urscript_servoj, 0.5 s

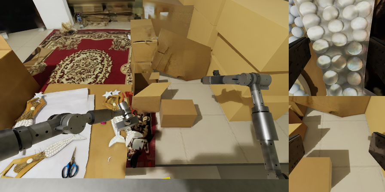R joints 117 -98 -66 -89 10 64 -5, 736 -403 407, 76 1 -65, 3 -100 2, 78. L joints 17 120 -133 9 -118 -47 95, 617 129 47, 34 15 -93, 42 -91 0, 65. Torso joints 21. Base. Camera 83 1 955, 68 -1 -73, 0 -100 1
servoj([2.0360, -1.7177, -1.1485, -1.5504, 0.1786, 1.1202, -0.0923]) # right
rq_move(0) # right
servoj([0.2881, 2.0974, -2.3147, 0.1595, -2.0526, -0.8145, 1.6555]) # left
rq_move(44) # left
set_torso([0.021])
set_base([0.000, 0.000, 0.0000])

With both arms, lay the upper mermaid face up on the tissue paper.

servoj([0.1177, 1.9541, -2.3394, 0.5181, -2.0669, -0.7332, 1.5467]) # left
rq_move(179) # left
set_base([0.000, 0.000, -0.0003])
